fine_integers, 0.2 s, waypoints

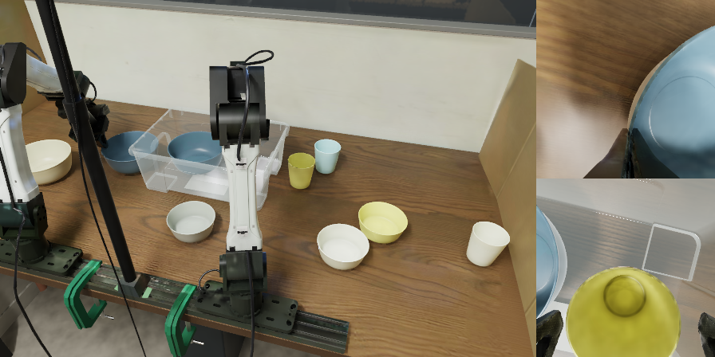R 444 -105 130, 39 9 -92, 21 -98 0, 93. L 399 332 67, 36 -10 -93, 21 -96 18, 3. Camera -438 -412 728, 76 21 -62, 27 -96 1
44426,-10489,12957,-30164,-3199,-6233,9278,39927,33151,6709,29266,3692,5270,260

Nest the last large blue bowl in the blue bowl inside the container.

43832,-12312,20974,-29181,-5021,-7394,9302,40991,33731,9606,29214,3718,6230,0
